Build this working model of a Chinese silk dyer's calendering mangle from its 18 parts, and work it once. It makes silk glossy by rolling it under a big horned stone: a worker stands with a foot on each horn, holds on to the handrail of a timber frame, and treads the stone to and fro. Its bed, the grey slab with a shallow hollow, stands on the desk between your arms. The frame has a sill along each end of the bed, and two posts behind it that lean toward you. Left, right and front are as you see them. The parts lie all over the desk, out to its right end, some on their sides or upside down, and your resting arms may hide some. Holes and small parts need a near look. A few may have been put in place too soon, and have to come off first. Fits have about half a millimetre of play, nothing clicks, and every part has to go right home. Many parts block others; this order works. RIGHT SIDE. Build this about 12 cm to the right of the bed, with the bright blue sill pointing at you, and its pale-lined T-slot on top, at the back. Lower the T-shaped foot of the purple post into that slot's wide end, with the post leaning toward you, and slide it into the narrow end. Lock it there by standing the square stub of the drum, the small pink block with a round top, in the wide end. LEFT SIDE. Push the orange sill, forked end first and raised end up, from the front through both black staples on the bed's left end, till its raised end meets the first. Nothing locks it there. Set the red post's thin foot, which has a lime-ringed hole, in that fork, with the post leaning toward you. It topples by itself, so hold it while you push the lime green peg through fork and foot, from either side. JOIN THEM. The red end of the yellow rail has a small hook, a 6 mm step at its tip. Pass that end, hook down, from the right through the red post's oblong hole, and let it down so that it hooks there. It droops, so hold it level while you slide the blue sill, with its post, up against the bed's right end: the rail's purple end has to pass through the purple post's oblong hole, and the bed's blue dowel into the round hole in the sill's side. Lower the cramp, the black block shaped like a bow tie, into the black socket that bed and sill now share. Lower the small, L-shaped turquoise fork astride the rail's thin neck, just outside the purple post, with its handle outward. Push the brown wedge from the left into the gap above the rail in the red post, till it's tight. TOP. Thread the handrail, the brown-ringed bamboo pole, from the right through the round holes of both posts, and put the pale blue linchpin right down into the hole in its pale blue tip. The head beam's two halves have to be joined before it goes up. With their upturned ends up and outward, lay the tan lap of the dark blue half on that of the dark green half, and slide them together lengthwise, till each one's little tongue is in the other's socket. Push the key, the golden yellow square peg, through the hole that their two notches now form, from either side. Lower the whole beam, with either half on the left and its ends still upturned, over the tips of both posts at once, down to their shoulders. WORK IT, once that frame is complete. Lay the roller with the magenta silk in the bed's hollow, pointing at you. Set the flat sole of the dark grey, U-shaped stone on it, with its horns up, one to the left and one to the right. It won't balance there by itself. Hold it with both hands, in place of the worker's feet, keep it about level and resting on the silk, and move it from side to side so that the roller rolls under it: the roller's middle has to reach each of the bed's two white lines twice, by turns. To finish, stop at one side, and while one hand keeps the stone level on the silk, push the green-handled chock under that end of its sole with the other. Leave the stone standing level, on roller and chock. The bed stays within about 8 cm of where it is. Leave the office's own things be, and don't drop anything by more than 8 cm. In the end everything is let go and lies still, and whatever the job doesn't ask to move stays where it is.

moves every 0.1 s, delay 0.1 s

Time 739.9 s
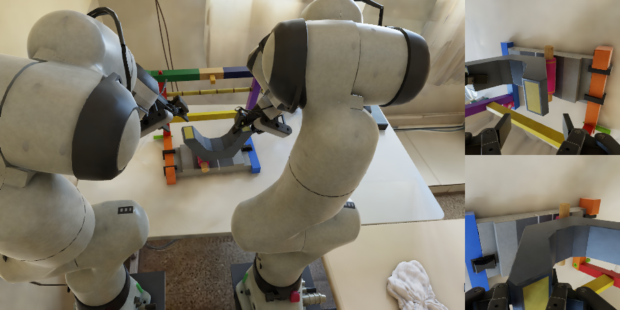C548 R519691449446583513416449481040e544559350 L473674438544583535416552483066e454559315

R490493511501504500490
R493493511501504500490
R496493512502504500490
R497493512502503500490
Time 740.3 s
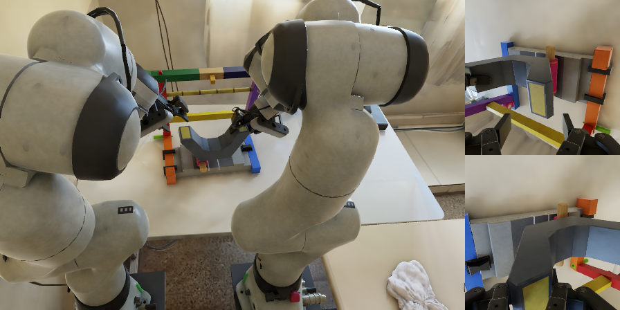C548 R517690449446583513416449482040e543559349 L473674438544583535416552483066e454559315

R497493512502503500490
R497493513502503500490
R496493512
R497493510
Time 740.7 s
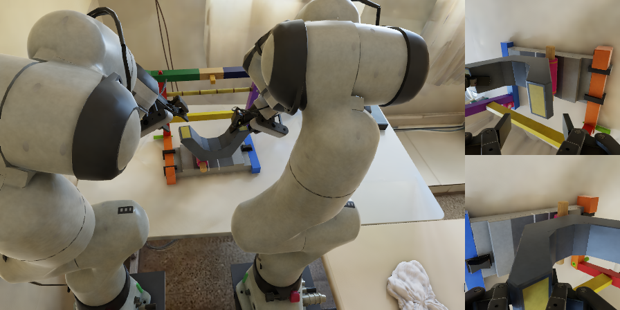C548 R517690450447583514416449482040e543559349 L473674438544583535416552483066e454559315

R497494508
R499495506
R499495505
R499495504
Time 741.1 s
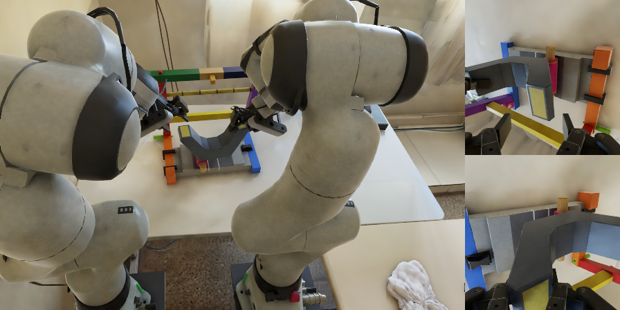C548 R517690451448584516415450483040e543559349 L473674438544583535416552483066e454559315

R499496504
R498496503
R498497501
R498498500
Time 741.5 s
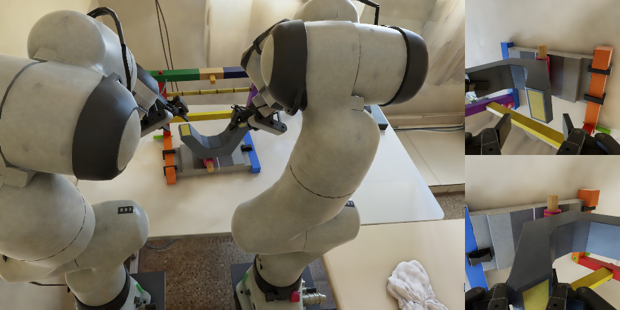C548 R517689452448584517415450483040e543559349 L473674438544583535416552483066e454559315

R498499499
R498500498
R498500499
hold
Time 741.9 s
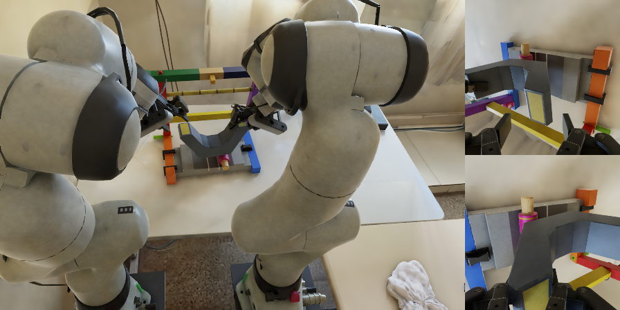C548 R517689452447583516415449483040e543559349 L473674438544583535416552483066e454559315

hold
hold
hold
hold
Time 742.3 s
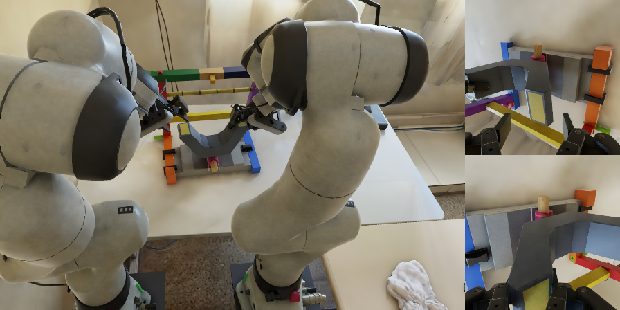C548 R516688452447583516416449483040e543559349 L473674438544583535416552483066e454559315

hold
hold
hold
hold
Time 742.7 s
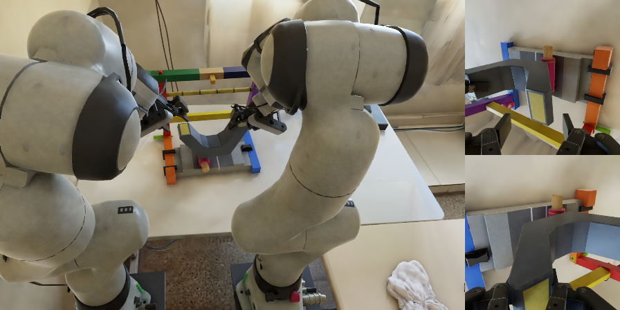C548 R516689452447583516416449483040e543559349 L473674438544583535416552483066e454559315

hold
hold
hold
hold
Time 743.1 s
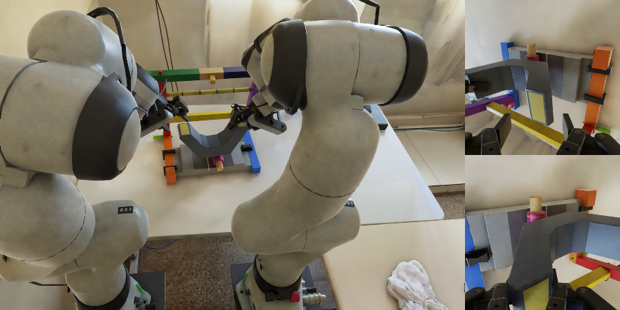C548 R516689452447583516416449483040e543559350 L473674438544583535416552483066e454559315

hold
hold
hold
hold
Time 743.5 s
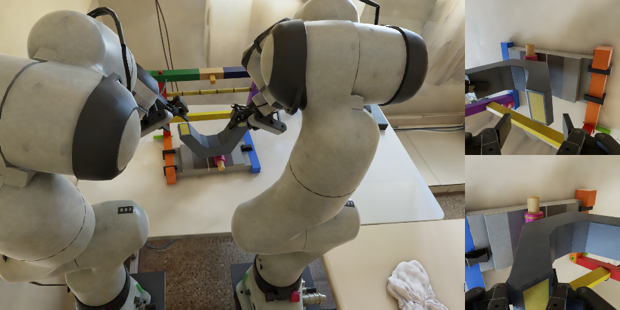C548 R516689452447583516416449483040e543559350 L473674438544583535416552483066e454559315

hold
hold
hold
hold
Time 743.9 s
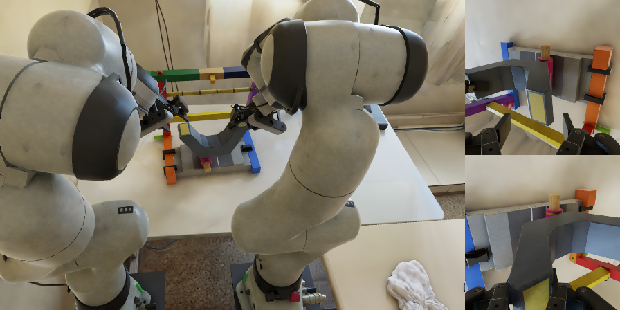C548 R516689452447583516416449483040e543559350 L473674438544583535416552483066e454559315

hold
hold
hold
hold
